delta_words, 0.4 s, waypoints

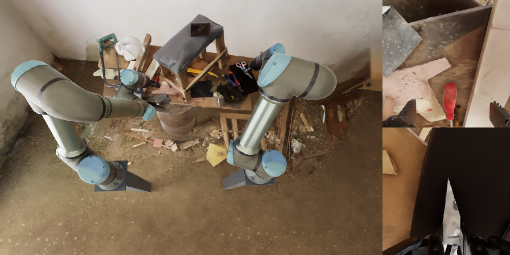R 370 1058 808, -26 92 29, -83 -5 -56, 21. L -236 1036 695, 16 87 47, -95 0 32, 88. Camera 1092, 1 93 36, 100 -1 0

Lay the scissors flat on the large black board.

R left 1 away 1 tipaway 0 open 11 L right 0 tipaway 0
